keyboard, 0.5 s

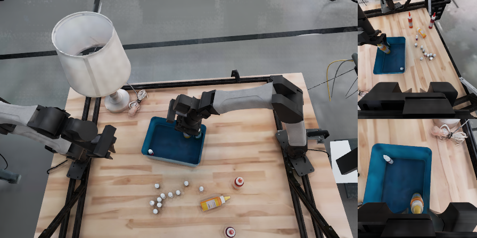R -25 927 415, -43 90 8, 15 -2 99, 52. L -312 779 259, 55 82 -16, -27 -1 -96, 22. Camera 1001, -8 89 45, 100 9 0

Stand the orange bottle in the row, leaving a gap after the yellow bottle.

R> r5 w1 x2 L> x1
